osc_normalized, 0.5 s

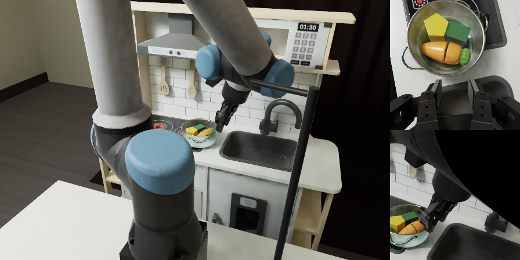R 412 -3 84, 16 29 -94, 97 -20 10, 35. Camera -379 -203 520, 82 30 -49, 35 -94 1

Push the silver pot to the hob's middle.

[0.001, 0.000, -0.002, 0.005, 0.000, -0.008, 0.17]
